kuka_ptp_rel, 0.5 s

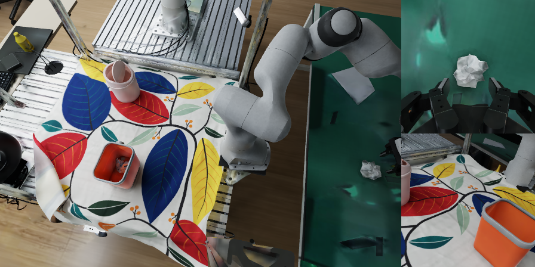R joints 71 -67 103 -112 72 109 85, -593 -52 121, 0 0 -100, 25 -97 0, 59. Camera 69 386 998, 10 -41 -91, -97 -23 0

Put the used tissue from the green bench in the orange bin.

PTP_REL {A1 -2.42, A2 -2.45, A3 4.05, A4 2.26, A5 2.87, A6 2.48, A7 0.06}
GRIP(85.0)
